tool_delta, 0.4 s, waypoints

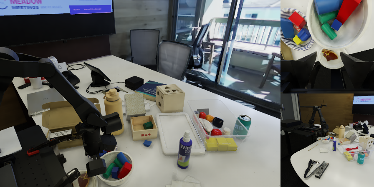R -184 545 467, -9 99 8, 36 11 -92, 66. Camera 638, 0 46 89, 100 1 0

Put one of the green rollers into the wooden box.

R539501497509502553501
